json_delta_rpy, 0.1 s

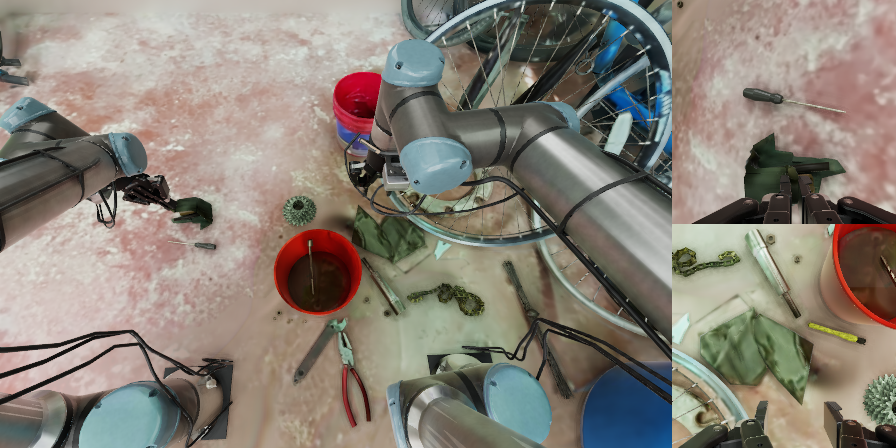R 420 -123 206, 0 0 -100, 0 100 0, 49. L 468 407 81, -11 -42 -90, -7 91 -42, 9. Camera 83 0 758, 42 -4 -91, -4 -100 3

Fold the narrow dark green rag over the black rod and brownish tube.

{"right": {"grip": 0.57}, "left": {"position": {"x": -0.7, "y": 2.8, "z": -3.0}, "rotation": {"roll": -0.7, "pitch": -1.0, "yaw": -0.3}, "grip": 0.00}}
